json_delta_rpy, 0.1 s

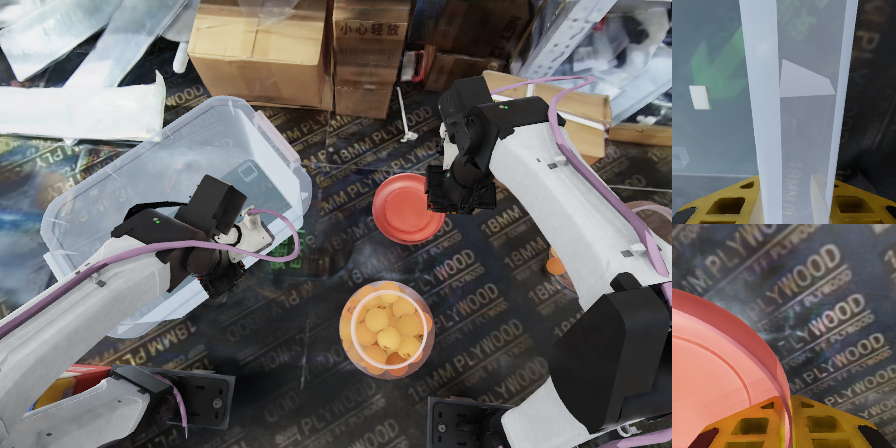R 354 -167 249, -5 -1 -100, 3 -100 1, 2. L 222 204 208, 6 4 -100, -72 -70 -7, 22. Camera 142 0 844, 26 3 -96, 10 -100 0

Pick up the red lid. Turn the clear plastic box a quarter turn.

{"right": {"position": {"x": -7.8, "y": 0.0, "z": 5.7}, "rotation": {"roll": 0.1, "pitch": -0.2, "yaw": -0.2}, "grip": 0.00}, "left": {"position": {"x": 2.7, "y": -1.4, "z": 0.0}, "rotation": {"roll": 0.0, "pitch": 0.0, "yaw": 1.7}, "grip": 0.00}}
